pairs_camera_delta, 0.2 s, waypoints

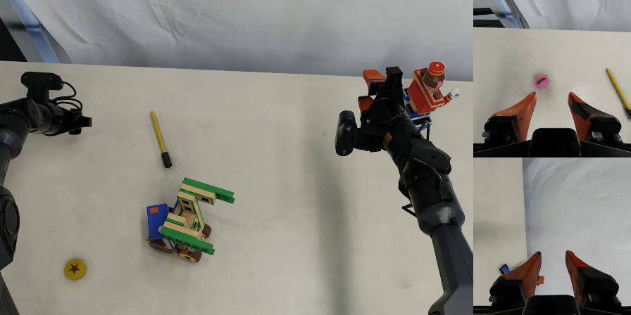R 235 -122 841, -16 -66 73, 1 -74 -67, 47. L -388 -82 1059, 2 -4 100, 100 4 -2, 60. Camera 989, 0 -46 -89

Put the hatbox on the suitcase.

R: position x=+0 y=+0 z=+0 grip=-1 | L: position x=-18 y=-7 z=+12 rotation rx=+1.0 ry=-2.2 rz=-3.9 grip=-1
